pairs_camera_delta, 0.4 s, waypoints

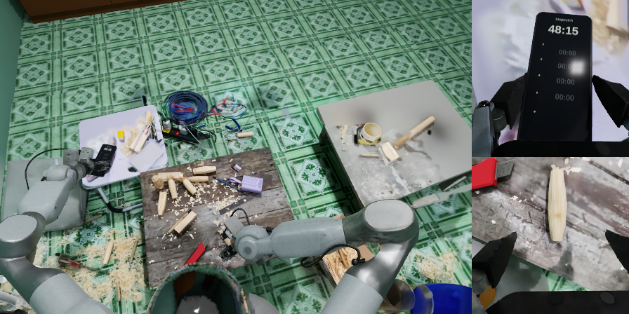R -6 324 1098, -18 29 94, 76 -56 32, 92. L -601 17 1328, 7 -18 98, 99 11 -5, 71. Camera 1183, 1 -48 -88

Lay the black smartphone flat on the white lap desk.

R: position x=+0 y=+1 z=+1 rotation rx=-0.2 ry=-0.1 rz=+0.3 | L: position x=-6 y=+6 z=+13 rotation rx=+0.4 ry=-0.1 rz=-0.2 grip=-41
